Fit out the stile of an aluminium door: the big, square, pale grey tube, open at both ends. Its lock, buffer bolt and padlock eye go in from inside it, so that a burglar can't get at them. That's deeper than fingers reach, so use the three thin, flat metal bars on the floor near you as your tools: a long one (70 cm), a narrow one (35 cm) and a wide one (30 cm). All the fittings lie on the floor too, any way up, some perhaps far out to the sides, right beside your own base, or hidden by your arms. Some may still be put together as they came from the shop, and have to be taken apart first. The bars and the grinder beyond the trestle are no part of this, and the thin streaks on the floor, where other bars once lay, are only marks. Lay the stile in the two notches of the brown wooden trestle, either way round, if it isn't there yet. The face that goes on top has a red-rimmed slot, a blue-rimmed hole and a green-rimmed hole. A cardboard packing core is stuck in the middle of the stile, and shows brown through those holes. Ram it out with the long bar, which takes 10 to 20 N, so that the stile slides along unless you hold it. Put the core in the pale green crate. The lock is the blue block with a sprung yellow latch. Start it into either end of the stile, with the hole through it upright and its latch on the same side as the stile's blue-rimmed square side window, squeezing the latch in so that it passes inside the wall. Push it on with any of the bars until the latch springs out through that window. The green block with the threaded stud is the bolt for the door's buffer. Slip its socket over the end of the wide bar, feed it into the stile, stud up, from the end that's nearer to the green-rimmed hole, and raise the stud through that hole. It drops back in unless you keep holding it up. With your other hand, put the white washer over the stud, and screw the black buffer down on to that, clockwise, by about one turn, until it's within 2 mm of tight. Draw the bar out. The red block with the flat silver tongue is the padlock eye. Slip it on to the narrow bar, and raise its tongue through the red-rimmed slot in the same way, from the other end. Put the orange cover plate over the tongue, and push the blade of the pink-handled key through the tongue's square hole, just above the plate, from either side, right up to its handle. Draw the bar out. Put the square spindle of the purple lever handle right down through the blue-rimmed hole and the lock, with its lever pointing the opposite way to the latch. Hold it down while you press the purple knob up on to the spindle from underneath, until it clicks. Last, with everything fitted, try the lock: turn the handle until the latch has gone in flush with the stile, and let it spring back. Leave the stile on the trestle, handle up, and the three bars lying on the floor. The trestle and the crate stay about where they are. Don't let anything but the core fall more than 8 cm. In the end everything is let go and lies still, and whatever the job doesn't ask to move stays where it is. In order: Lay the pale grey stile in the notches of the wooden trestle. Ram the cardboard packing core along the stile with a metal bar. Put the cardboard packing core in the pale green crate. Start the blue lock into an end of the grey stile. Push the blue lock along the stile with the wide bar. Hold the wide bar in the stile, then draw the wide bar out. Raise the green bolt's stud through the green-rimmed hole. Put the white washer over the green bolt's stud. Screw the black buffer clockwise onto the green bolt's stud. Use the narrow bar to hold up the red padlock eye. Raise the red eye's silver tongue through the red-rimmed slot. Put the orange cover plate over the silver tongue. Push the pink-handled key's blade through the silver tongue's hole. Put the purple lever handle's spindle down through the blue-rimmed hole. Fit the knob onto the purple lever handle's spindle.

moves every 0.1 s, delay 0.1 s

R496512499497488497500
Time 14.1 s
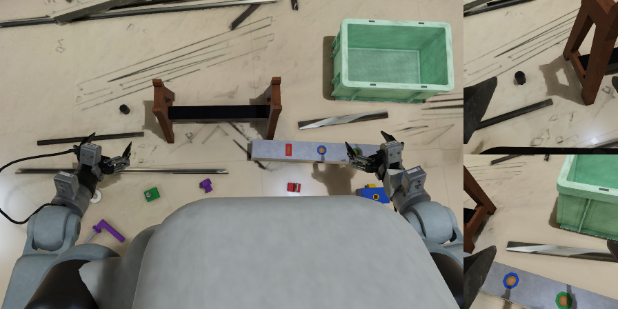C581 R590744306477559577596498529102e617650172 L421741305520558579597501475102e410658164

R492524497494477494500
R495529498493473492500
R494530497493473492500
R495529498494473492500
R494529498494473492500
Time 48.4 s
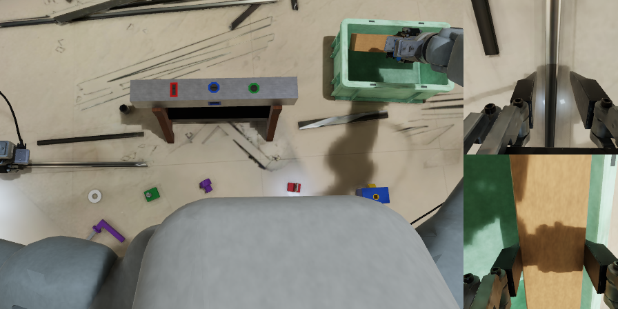C581 R626763382502588548503452588051e617623294 L338786293500600500501500400032e374647240

R502534502
R503532501
R503530501
R502525502
R503522502
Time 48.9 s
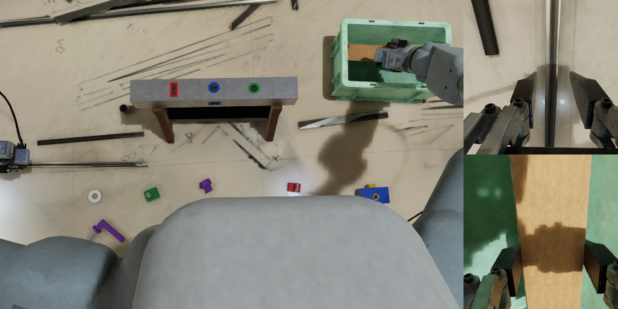C581 R626778382502588548503452587051e611638295 L338786293500600500501500400032e374647240

R503516502
R503513502e496519495
R502508502e498513495
R501504502
R501501502
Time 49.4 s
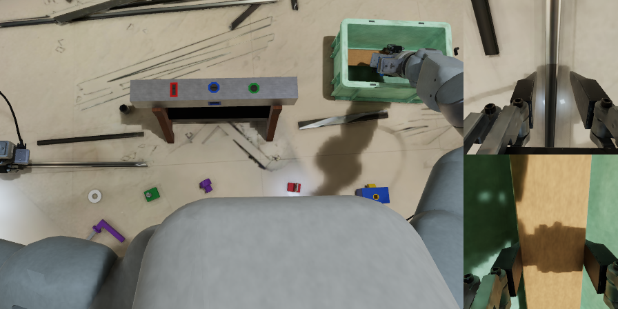C581 R626787382502588548503452587051e607649294 L338786293500600500501500400032e374647240

R501499502
R501498502
R500498502
R500499502
R500499502
R500498502
R501498501
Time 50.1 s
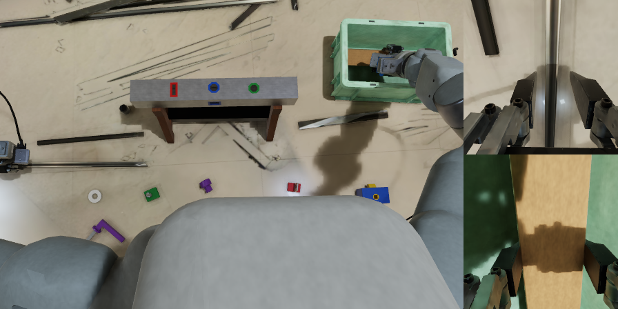C581 R626788382502587549503451587051e606650293 L338786293500600500501500400032e374647240

hold
R501498501
R501498501
R501498501
R501498502
R502498502
R502498502
R502498502
R501498501
R501498501
R501499501501500500514
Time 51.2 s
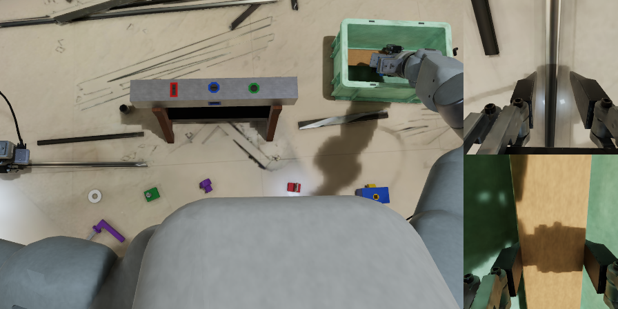C581 R626788382502587548503452587051e606650293 L338786293500600500501500400032e374647240

R502498502501500500514
R502498501500500500512
R502498500
hold
hold
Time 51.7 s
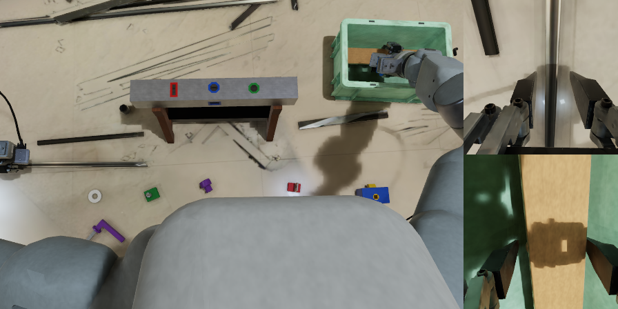C581 R626787382502587549503451587064e607648294 L338786293500600500501500400032e374647240

R502499500
R502481500
R502462500
R501451502
R497452502
R496454499
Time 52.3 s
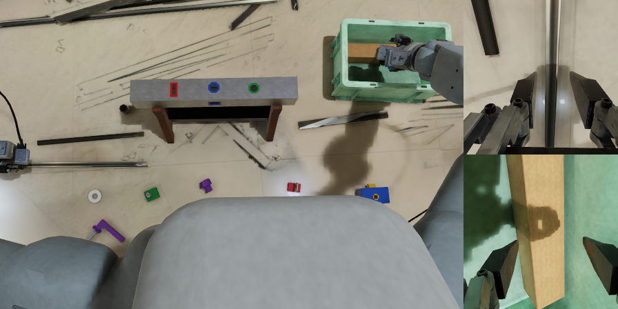C581 R627773382503587549503451587064e614634293 L338786293500600500501500400032e374647240

R497453498e524461483
R496456486498500499500e526461477
R491458478498501500500
R483474460495500499538
R483489445493499498538
